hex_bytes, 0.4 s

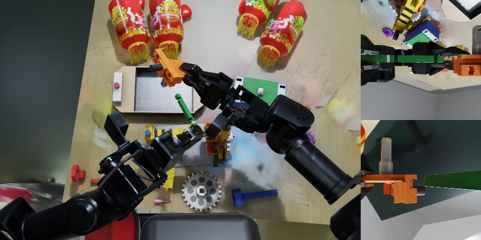R 12 875 347, -83 -9 55, 34 -86 38, 10. L 34 797 161, 69 51 51, 35 -86 38, 15. Camera 1162, 0 97 24, 100 0 0

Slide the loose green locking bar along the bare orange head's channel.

800800800800800800FFF8708288247E28097F0FFF
